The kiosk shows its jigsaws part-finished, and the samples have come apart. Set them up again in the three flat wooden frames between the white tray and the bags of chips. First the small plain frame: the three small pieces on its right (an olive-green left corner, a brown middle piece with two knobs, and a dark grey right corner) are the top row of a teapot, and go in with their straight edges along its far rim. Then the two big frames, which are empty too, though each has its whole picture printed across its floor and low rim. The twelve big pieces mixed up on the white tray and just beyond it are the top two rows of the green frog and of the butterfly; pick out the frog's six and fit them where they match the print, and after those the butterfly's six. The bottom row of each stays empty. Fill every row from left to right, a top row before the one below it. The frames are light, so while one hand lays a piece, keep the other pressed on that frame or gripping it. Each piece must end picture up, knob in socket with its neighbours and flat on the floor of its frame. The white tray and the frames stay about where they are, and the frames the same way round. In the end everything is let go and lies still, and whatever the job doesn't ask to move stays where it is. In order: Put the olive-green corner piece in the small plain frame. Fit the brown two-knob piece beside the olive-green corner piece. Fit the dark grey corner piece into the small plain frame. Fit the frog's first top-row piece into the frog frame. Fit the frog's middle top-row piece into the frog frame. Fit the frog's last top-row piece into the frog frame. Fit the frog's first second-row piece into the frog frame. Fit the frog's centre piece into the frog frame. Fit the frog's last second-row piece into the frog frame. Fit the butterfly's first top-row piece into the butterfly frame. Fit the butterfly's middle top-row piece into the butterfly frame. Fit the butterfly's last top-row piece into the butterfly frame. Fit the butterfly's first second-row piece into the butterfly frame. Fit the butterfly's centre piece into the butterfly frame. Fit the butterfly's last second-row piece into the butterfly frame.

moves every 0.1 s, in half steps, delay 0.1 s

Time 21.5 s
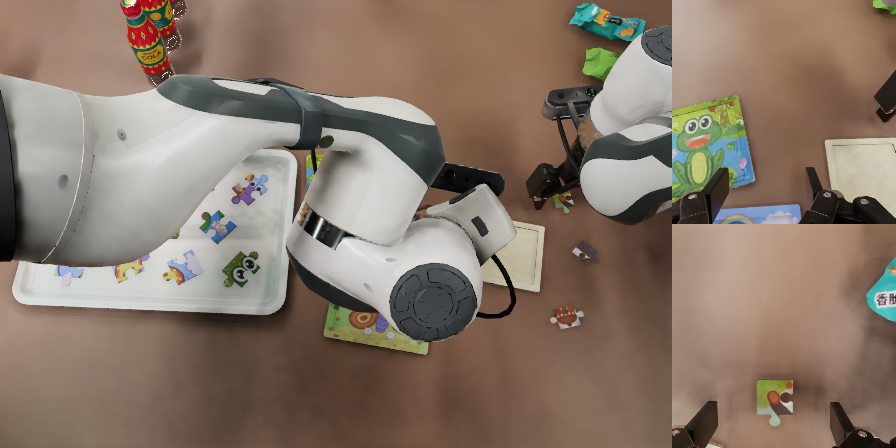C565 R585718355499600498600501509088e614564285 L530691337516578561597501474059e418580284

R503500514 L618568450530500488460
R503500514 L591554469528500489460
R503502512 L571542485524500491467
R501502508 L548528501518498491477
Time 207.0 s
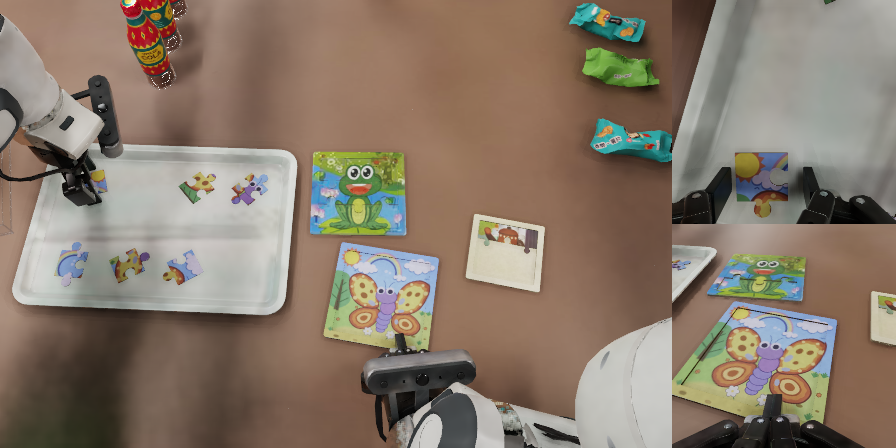C565 R517714302495565576600500507000e576567254 L398717369500600499529499404060e363563301

R502496499
R502496499
R502496499
R502496499
R502496499
R502496499
R502496499
R502496499
R502496499
R502496499
R502496499
R504496499
R504498499
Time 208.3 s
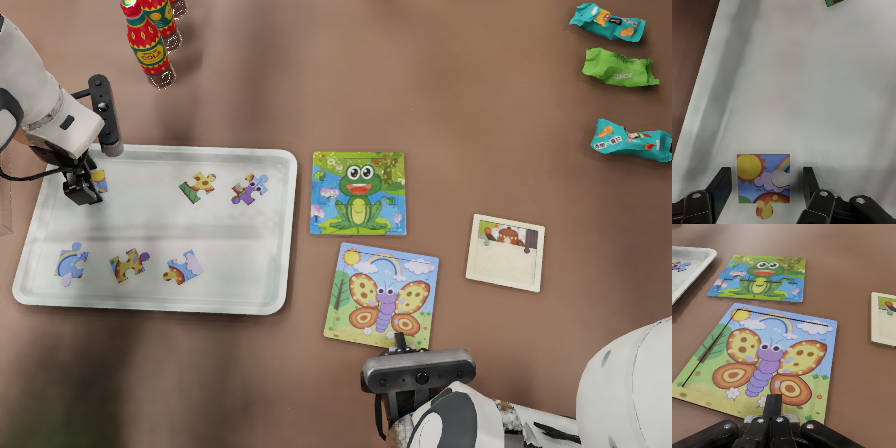C565 R517713302495564576600500506000e577566254 L398717369500600499529499404060e363563301

R503500497
hold
hold
hold
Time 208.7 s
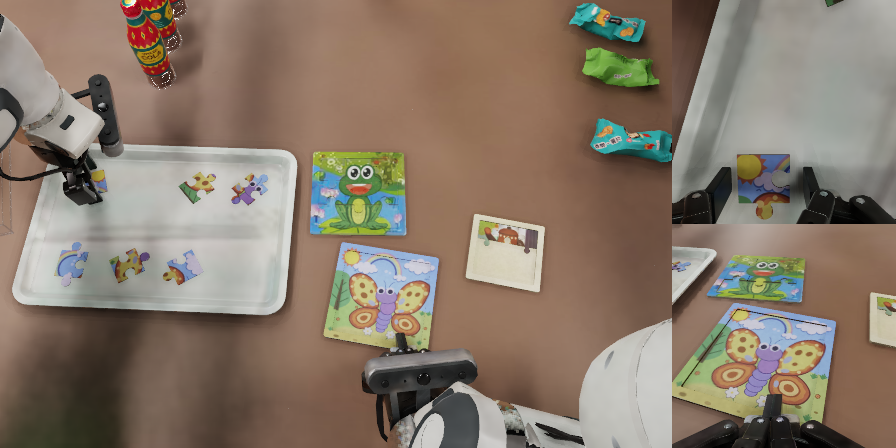C565 R517713302495565576600500507000e577566254 L398717369500600499529499404060e363563301

hold
hold
R499502503 L500500500500500500460
R497504503 L500500500500500500460
R495506504 L500500500500500500460
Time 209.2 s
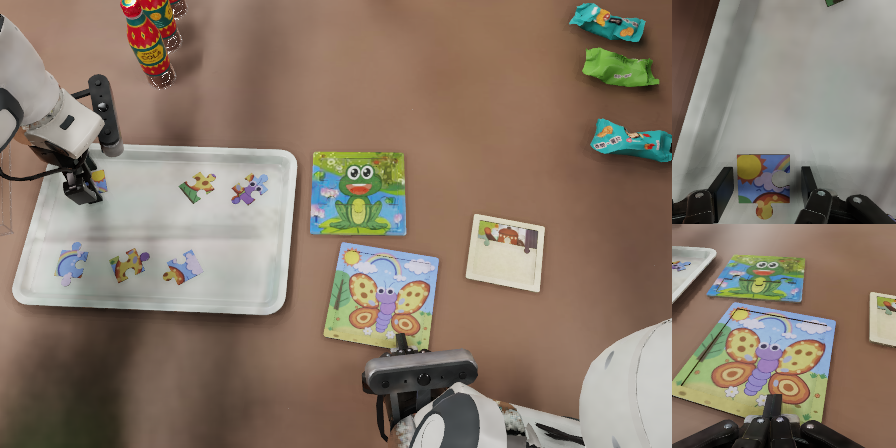C565 R517713302495565576600500507000e577566254 L398717369500600499529499404052e363563301

R494508502 L500500500500502500460
R494512502 L501500497500502500460
R496516501 L501500497500502500460
R499522498 L501500497500500500460
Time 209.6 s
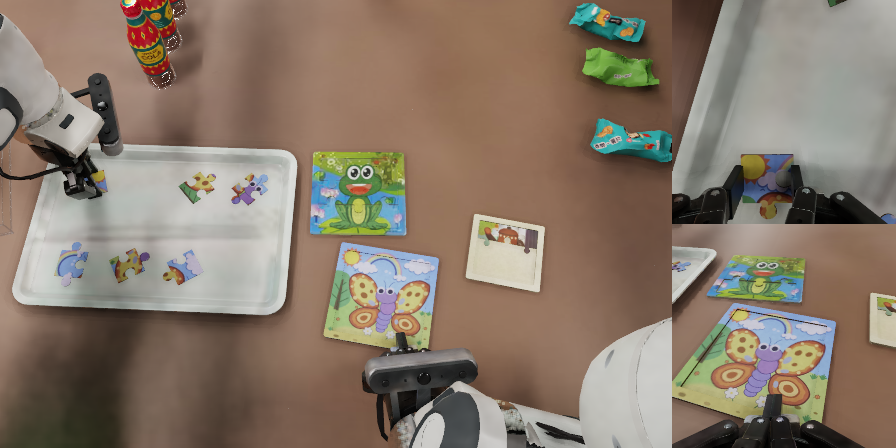C565 R517713302495564576600500507000e577566254 L398717370500600500529500404041e363563301

R501528497
R503530497
R505532496
R507532495
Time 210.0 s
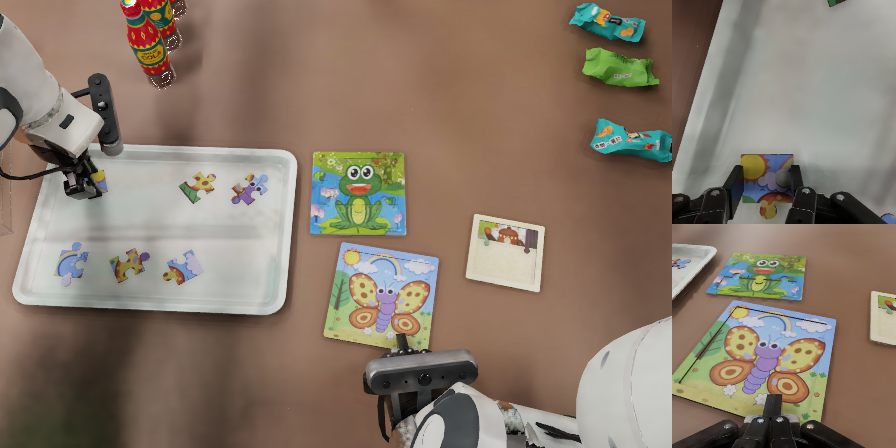C565 R518714302495565576600500508000e576567255 L398717370500600500529500404041e363563301

R510536492
R510536492
R510536492
R510536492
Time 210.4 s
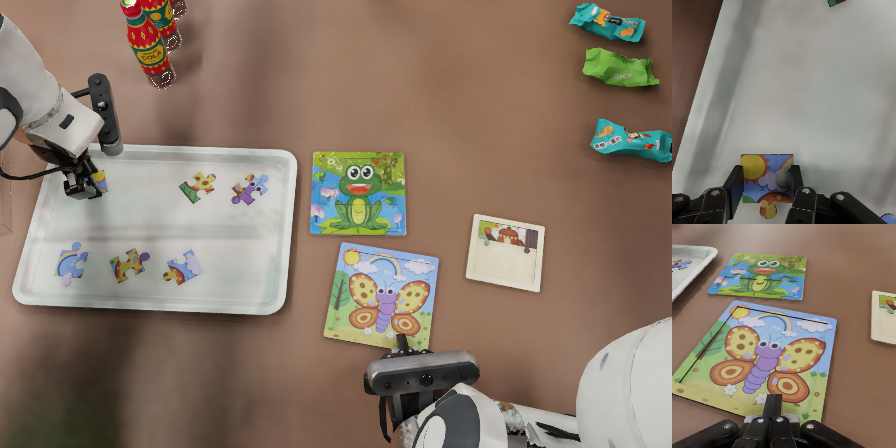C565 R518714302494564576600500508000e576567255 L398717370500600500529500404041e363563301

R510536492
R510536492
R510536492
R510536492
R510536492
R510536492
R510536492
R510536492
R510536492
R510536492
R510536492 L516482492
R510536492 L531464486
R510536492 L569450473500490500490
R510536492 L596440465498478501490
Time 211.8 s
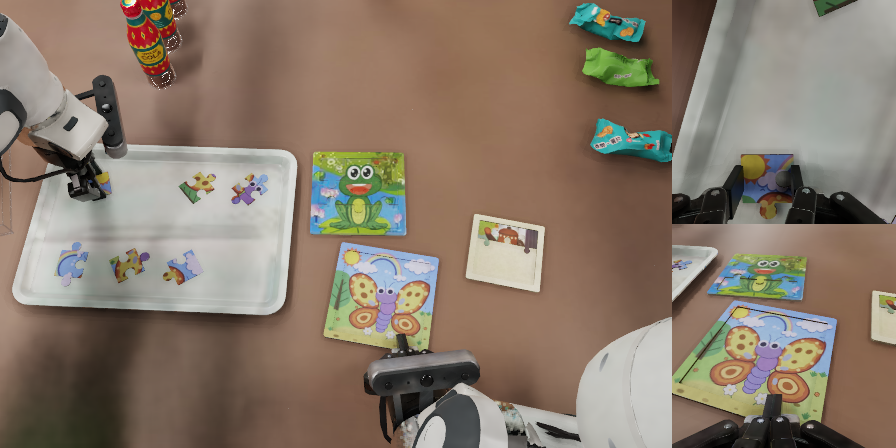C565 R518714302494564576600501508000e576567255 L401716368501600500528500404041e364563300

R510536492 L625438451499464503490
R510536492 L645440443497456503490
R510536492 L656448439497450503490
R510536492 L662456441497446503490
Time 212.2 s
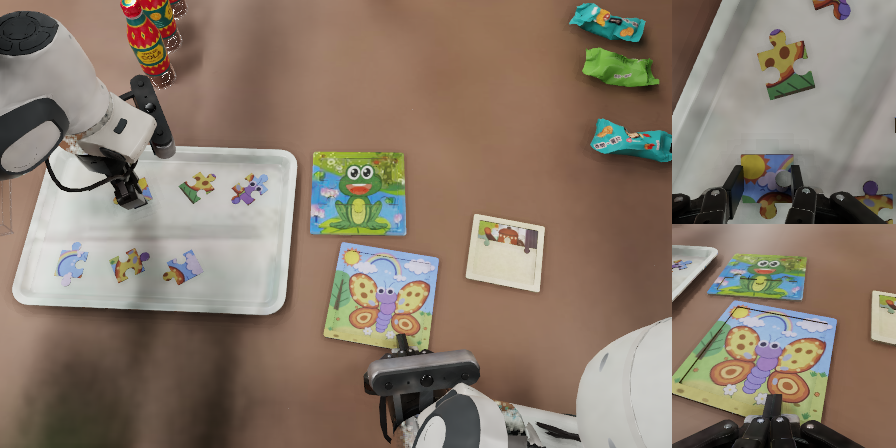C565 R518714302494564576600501508000e576567255 L421710360502600500542500409041e371560295

R510536492 L664464447499444503490
R510536492 L666472452499444503490
R510536492 L669480455496444501490
R510536492 L671490459496446501490
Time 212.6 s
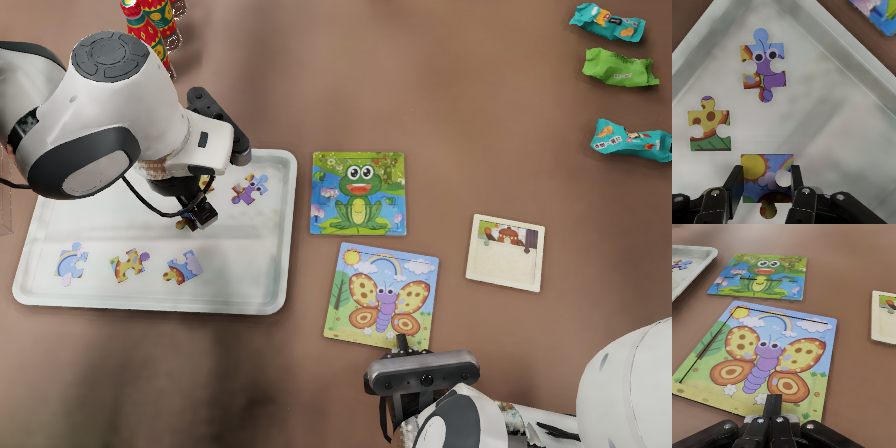C565 R518714302494564576600501508000e576567255 L447705348502600501564500423041e380560291

R510536492 L672500463496446501490
R510536492 L676506466497446503490
R510536492 L675514470497446503490
R510536492 L676518472498446505490
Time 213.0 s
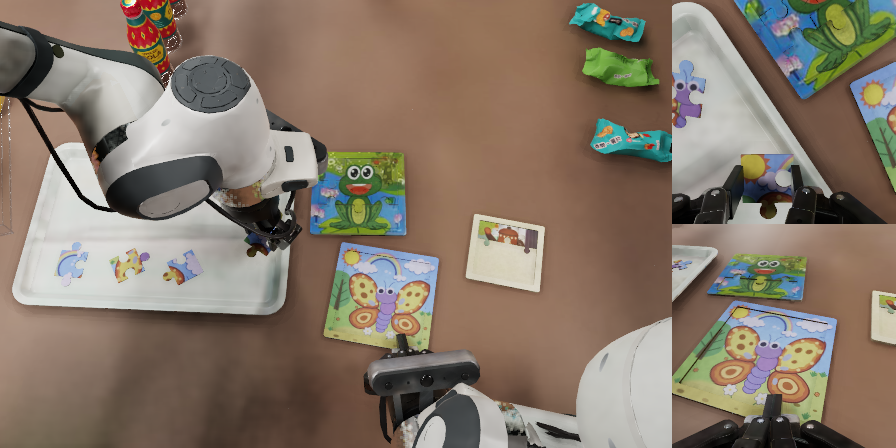C565 R518714302494564576600501508000e576567255 L473704337502600501582498442041e390564292

R510536492 L656524482498446505490
R510536492 L640528490498446505490
R510536492 L605532504500452504490
R510536492 L579534514500458504490
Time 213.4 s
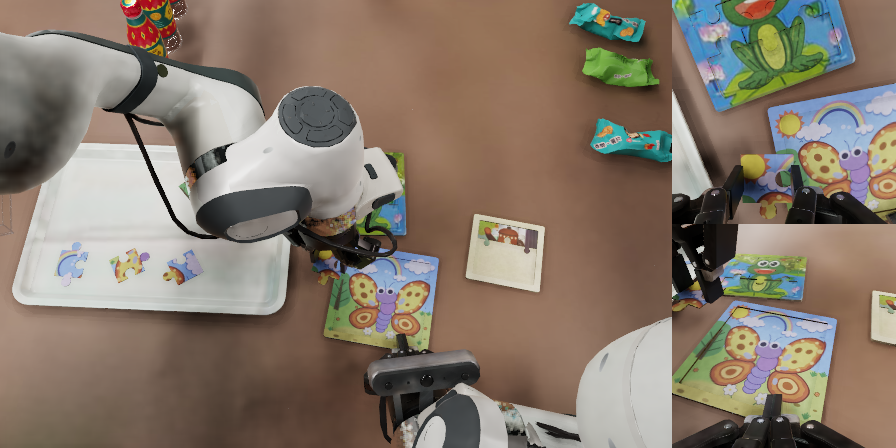C565 R518714302494564576600501508000e576567255 L495706328502600500594498465041e402572294

R510536492 L546532525501472504490
R510536492 L525530531501484504490
R510536492 L512524532501490504490
R510536492 L508518531501494504490
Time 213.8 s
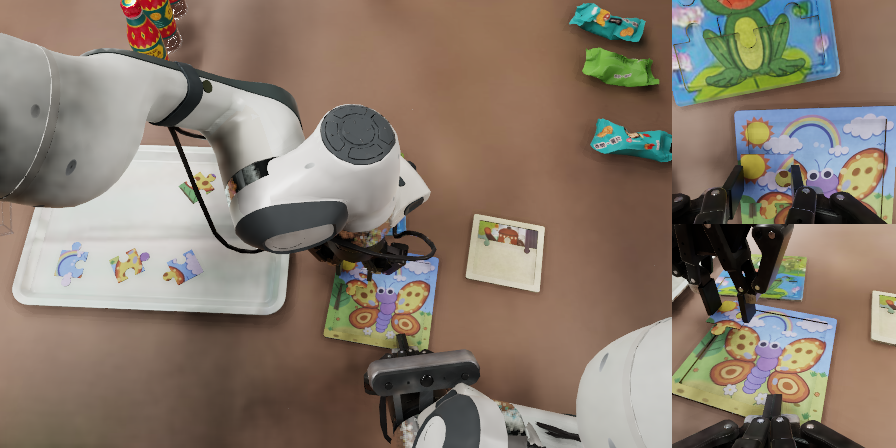C565 R518714302494564576600501508000e576567255 L502711327502600499598498478041e409577295

R510536492 L507512529
R510536492 L508510527
R510536492 L508504527
R510536492 L510502526
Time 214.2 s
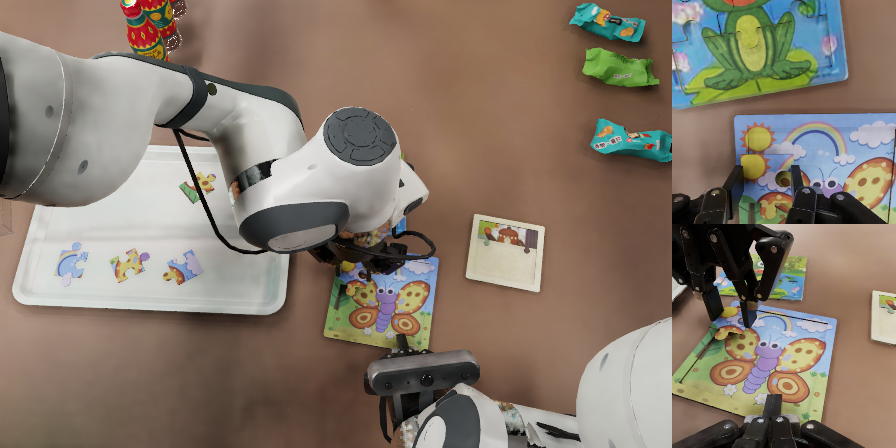C565 R518714302494564576600501508000e576567255 L502714327501600499598499479041e410579296

R510536492 L510500526
R510536492 L508498527
R510536492 L508498525
R510536492 L508498525
R510536492 L506500521
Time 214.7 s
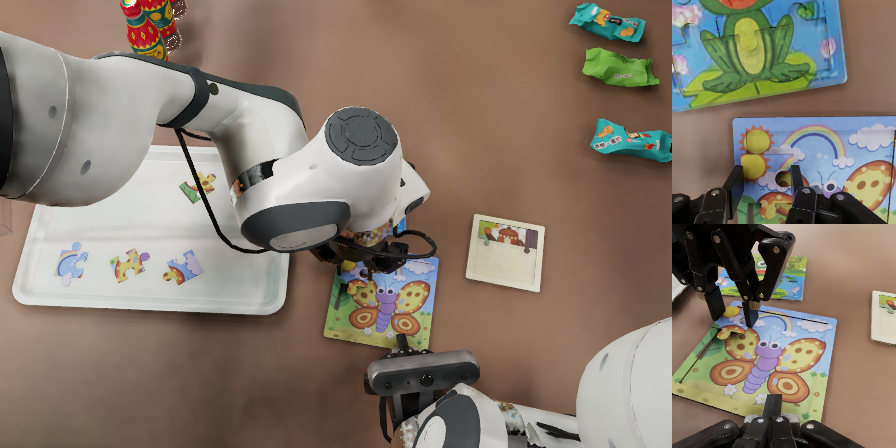C565 R518714302494564576600501508000e576567255 L502714328501600499598499480041e410580296

R510536492 L503502514
R510536492 L500502506
R510536492
R510536492
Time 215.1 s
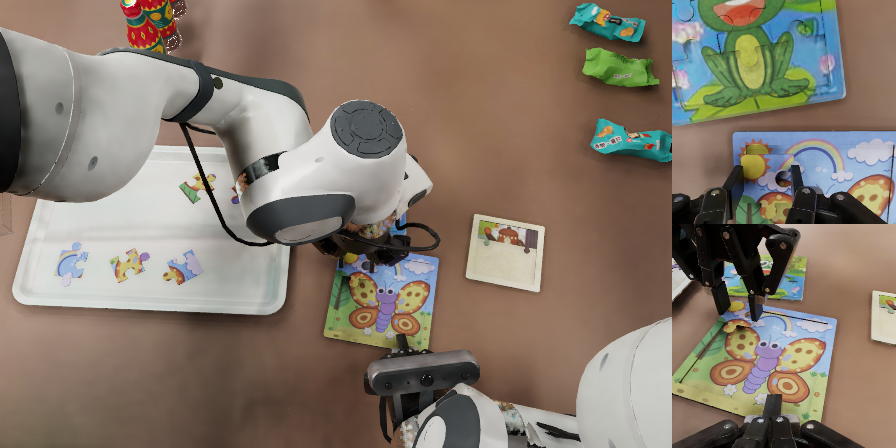C565 R518714302494564576600501508000e576567255 L503714331500600500598500480041e411581296

R510536492
R510536492
R510536492
R510536492
R510536492
R510536492
R510536492
R510536492
R510536492
R510536492
R510536492
R510536492
R510536492
R510536492
R510536492 L498500501
R510536492 L499504503
R510536492 L500506504
R510536492 L502508506
R510536492 L501508504
R510536492 L503508503
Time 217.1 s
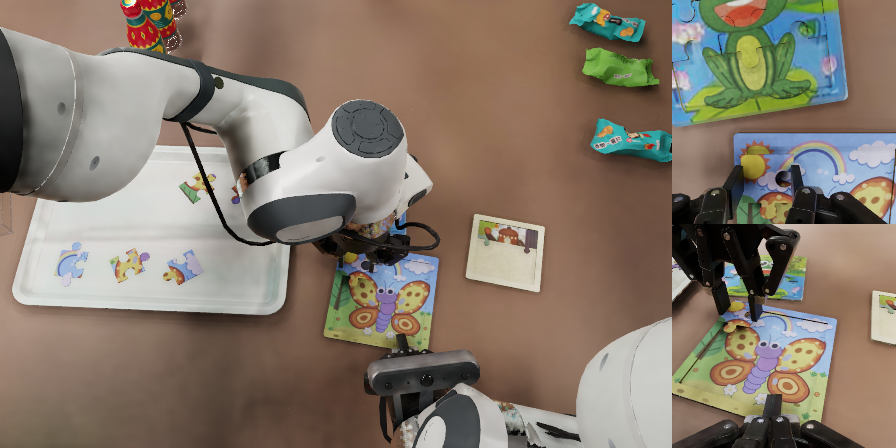C565 R518714302494564576600501508000e576567255 L503714331500600500598500480041e411581296

R510536492 L505508502
R510536492 L505508502
R510536492 L505508502
R510536492 L505508502
R510536492 L505508502
R510536492 L505508502
R510536492 L507508502
R510536492 L508504503
R510536492 L508502503
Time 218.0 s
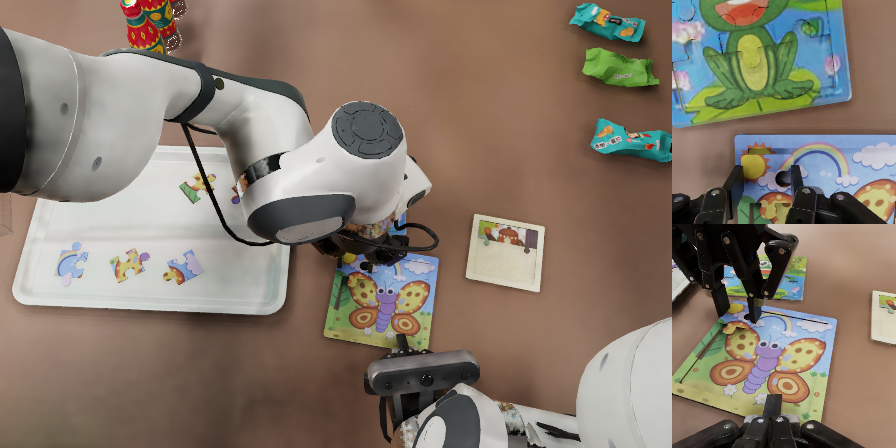C565 R518714302494564576600501508000e576567255 L502715331499600500598501480041e411581297

R510536492 L507500502
R510536492 L504500500
R510536492
R510536492
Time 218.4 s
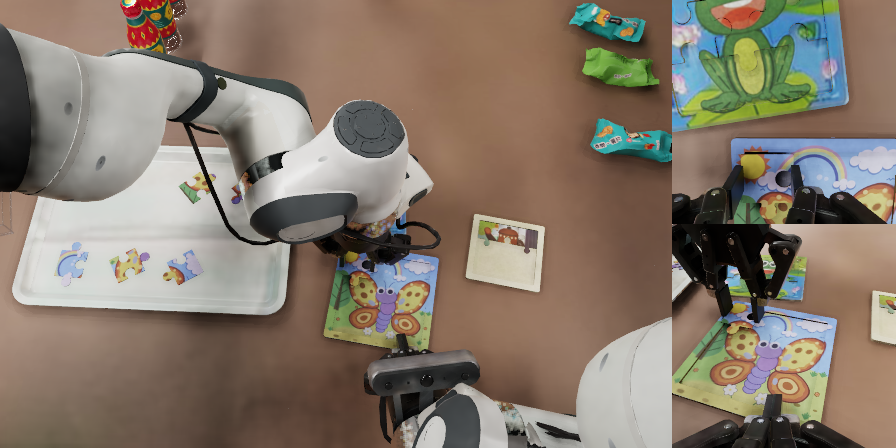C565 R518714302494564576600501508000e576567255 L504715332500600500598500480041e412582297

R510536492
R510536492
R510536492
R510536492
R510536492
R510536492
R510536492
R510536492
R510536492
R510536492
R510536492
R510536492 L502500499
R510536492 L503500501
R510536492
R510536492
R510536492
R510536492
R510536492
R510536492
R510536492
R510536492
R510536492 L500500500500500500514
R510536492 L500500500500500500507
R510536492 L500500500500500500507
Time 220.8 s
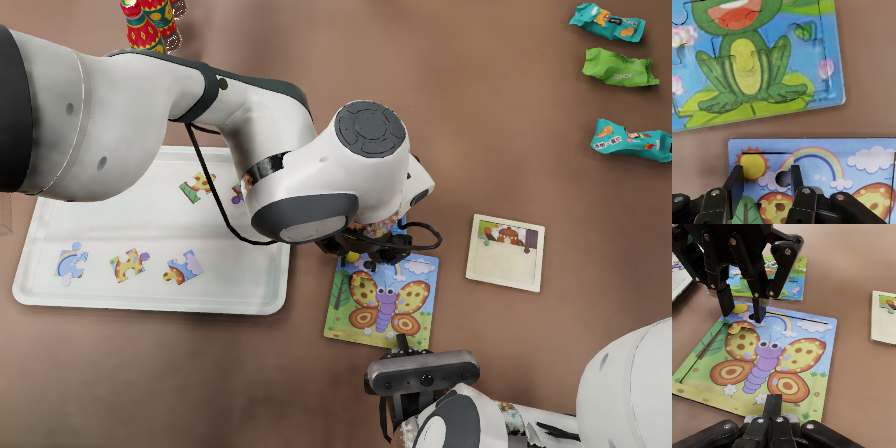C565 R518714302494564576600501508000e576567255 L504715332500600500598500480047e412582297

R510536492
R510536492
R510536492
R510536492
R510536492
R510536492
R510536492
R510536492 L485480500
R510536492 L468462500
R510536492 L427448501
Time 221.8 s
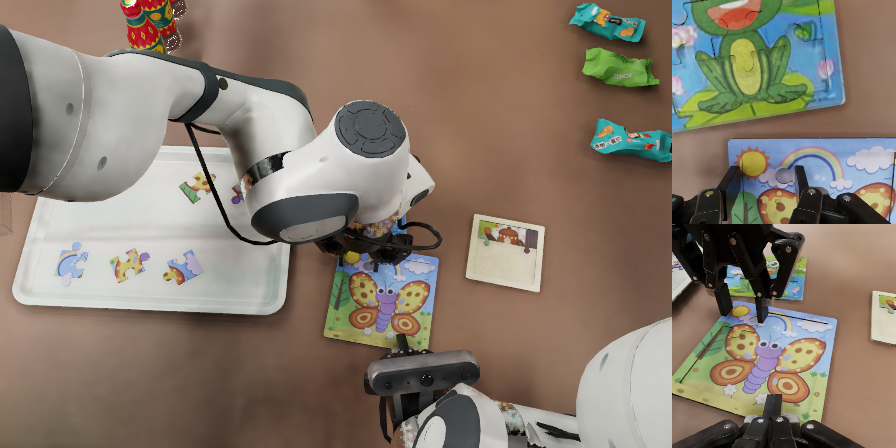C565 R518714302494564576600501508000e576567255 L504715332500600500598500480047e411581297

R510536492 L386436500
R510536492 L338436497
R510536492 L308440492497496499500
R510536492 L286448485497494499500
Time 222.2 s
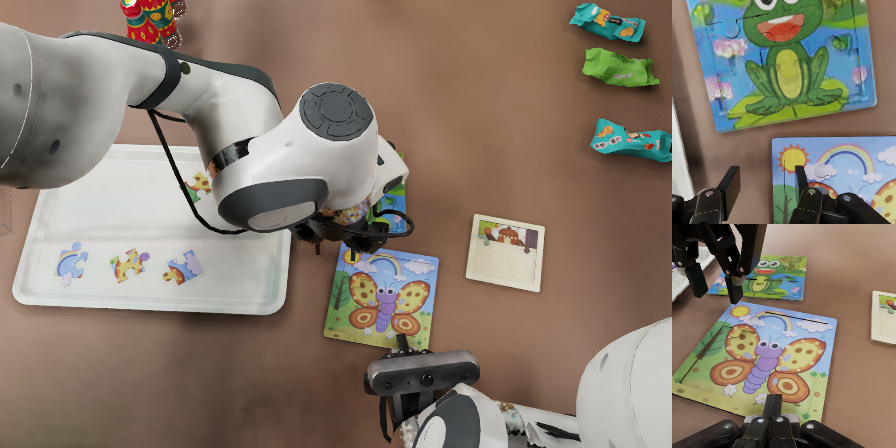C565 R518714302494564576600501508000e576567255 L492710335500600501598500479047e404575295

R510536492 L277454480497492499500
R510536492 L276462476499494498500
R510536492 L280466475500494500500
R510536492 L281472474502494499500
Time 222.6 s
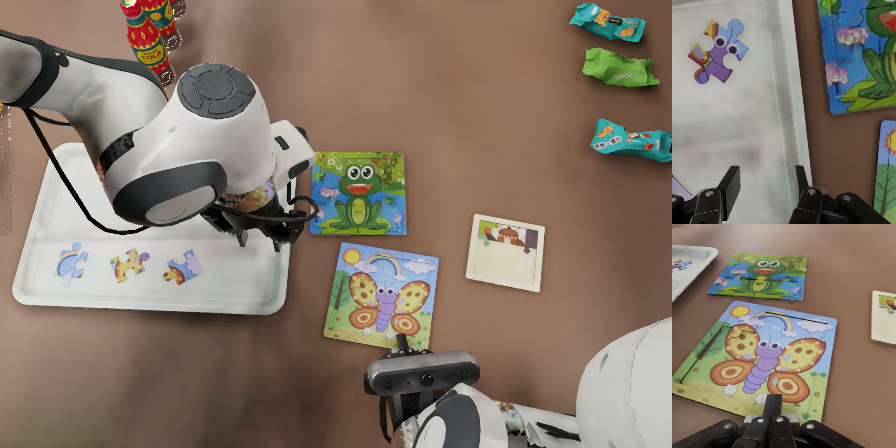C565 R518714302494564576600501508000e576567255 L461705337500600499598500482047e388562288

R510536492 L284476475502494499500
R510536492 L285480479502494499513
R510536492 L286484481502494499513
R510536492 L290490484502494499511
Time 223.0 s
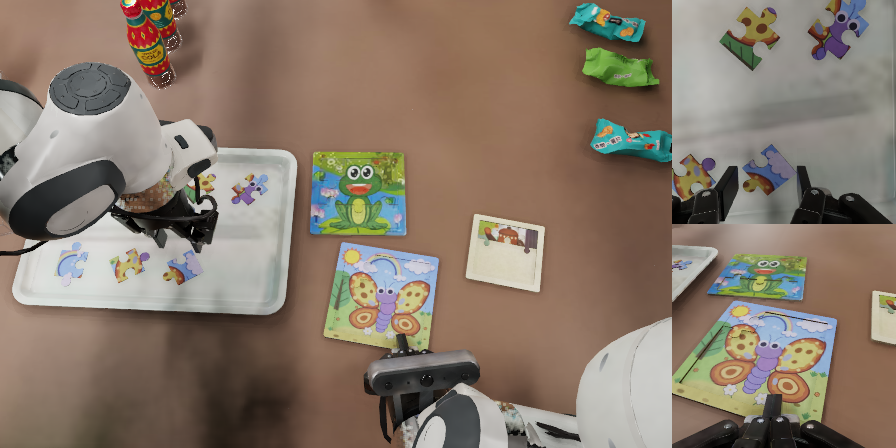C565 R518714302493564576600501508000e576567255 L436705337500600499599499483055e378555280

R510536492 L296494483504492499500
R510536492 L319500483504492500500
R510536492 L343506482504494500500
R510536492 L385512481502494499500
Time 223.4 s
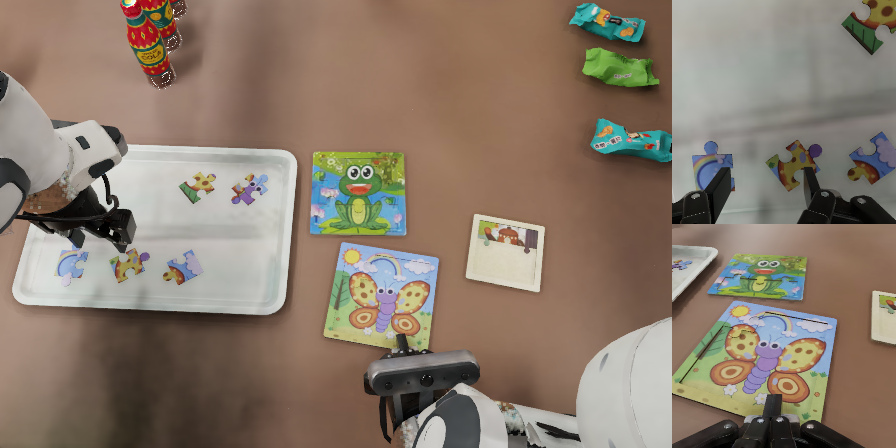C565 R518714302493564576600501508000e576567255 L408706338500600499599500486061e371552272

R510536492 L417518481
R510536492 L450520483
R510536492 L473522485
R510536492 L486524486
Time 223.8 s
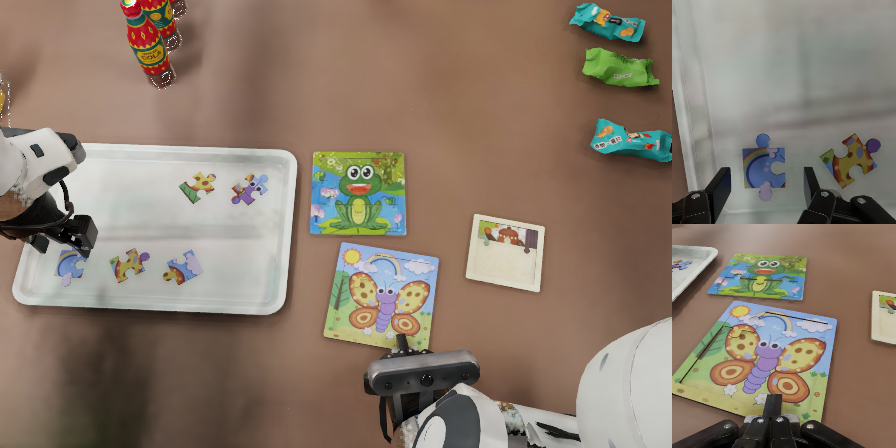C565 R518714302493564576600501508000e576567255 L396708337501600500599499487061e369551272

R510536492 L489524487
R510536492 L489522487
R510536492 L487518488
R510536492 L487514490
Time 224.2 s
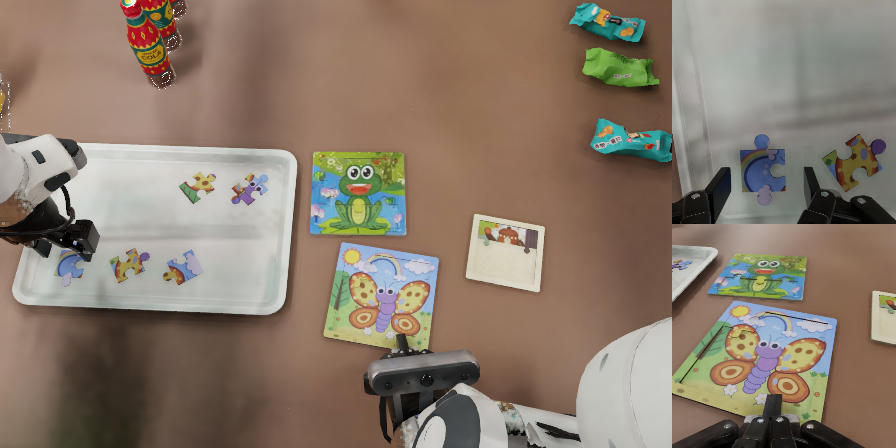C565 R518714302493564576600501508000e576567255 L396711337501600500599499487061e369552274

R510536492 L486508491
R510536492 L486506492
R510536492 L486504492
R510536492 L486502492
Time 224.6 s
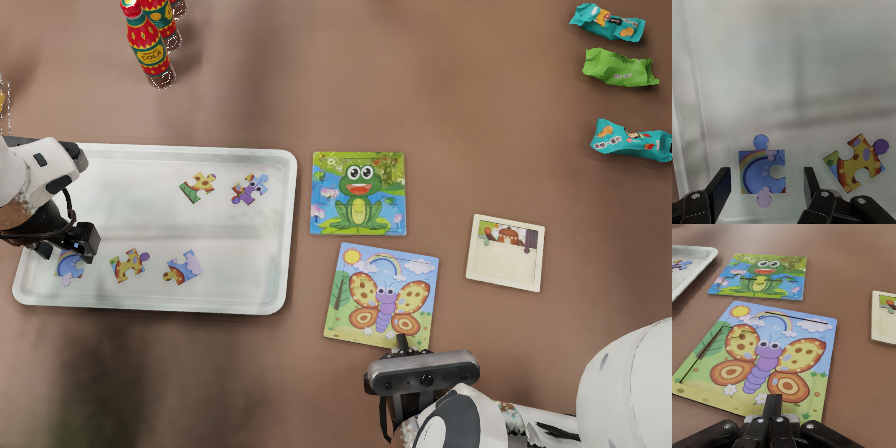C565 R518714302493564576600501508000e576567255 L396712336501600500599499486061e369552276

R510536492 L488502492
R510536492 L493502492
R510536492 L498500494
R510536492 L500498496
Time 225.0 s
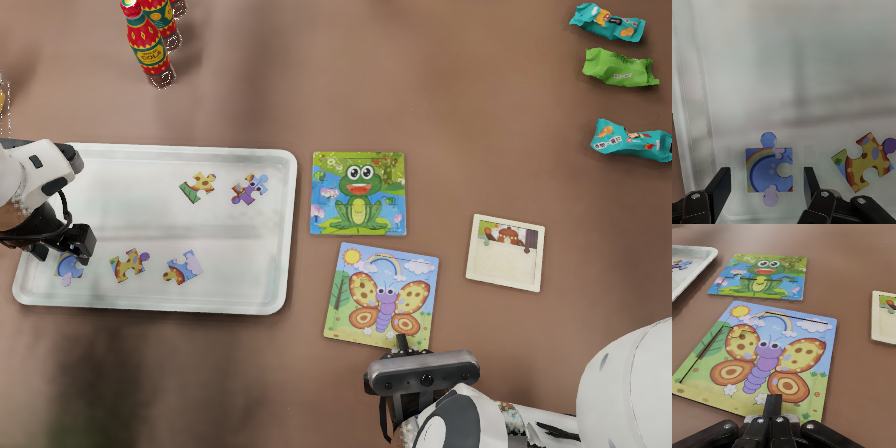C565 R518714302493564576600501508000e576567255 L394712336501600499599499487061e369552276

R510536492
R510536492 L502496499
R510536492 L502496499
R510536492 L502496499
R510536492
R510536492
R510536492
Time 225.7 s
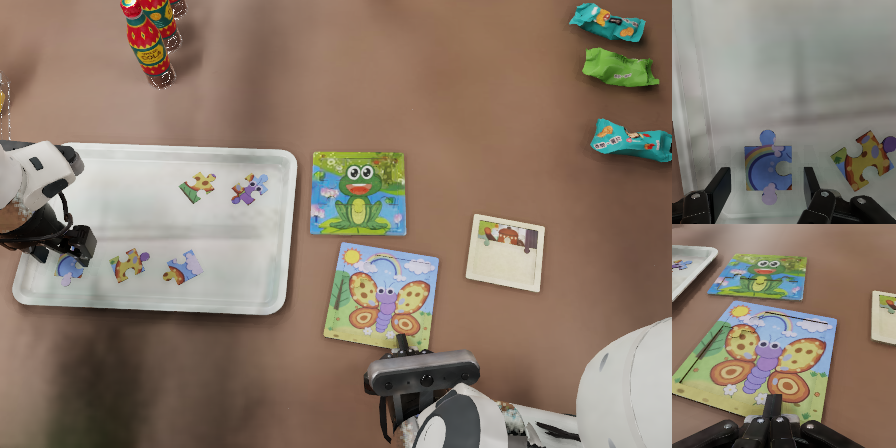C565 R518714302493564576600501508000e576567255 L395712335501600500599499488061e369552276

R510536492
R510536492
R510536492
R510536492
R510536492
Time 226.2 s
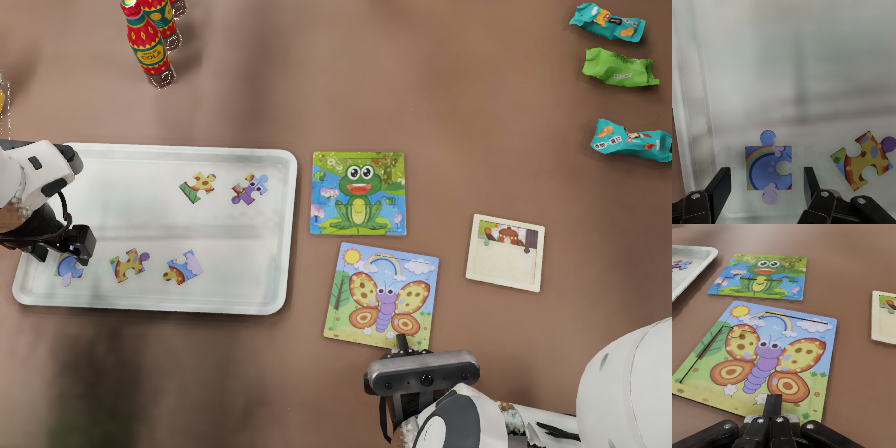C565 R518714302493564576600501508000e576567255 L394712335501600500599499488061e369552275

R510536492 L501508502
R510536492 L501514504
R510536492 L501520504
R510536492 L504526505
R510536492 L504528505
R510536492 L504530505
